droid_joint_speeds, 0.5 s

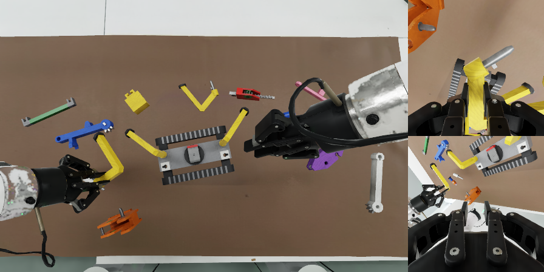R joints 5 -1 8 -101 43 95 25, 483 -97 358, -21 65 -73, -36 -75 -56, 29. L joints 6 -27 -18 -142 -35 117 -109, 416 258 204, 3 -39 -92, 88 45 -16, 20. Camera 462 0 748, 11 0 -99, 0 -100 0

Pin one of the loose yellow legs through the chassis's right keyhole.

[0.07, 0.13, 0.08, 0.00, 0.08, 0.03, -0.16, 0.67, -0.11, 0.14, -0.04, 0.20, -0.16, -0.10, 0.05, 1.00]
